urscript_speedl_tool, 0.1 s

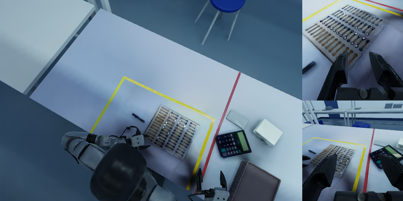R 239 767 -62, 9 25 96, 99 7 -11, 80. L -17 915 74, 83 54 15, 18 0 -98, 40. Camera 964, 0 95 30, 100 0 0

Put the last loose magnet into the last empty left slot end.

halt
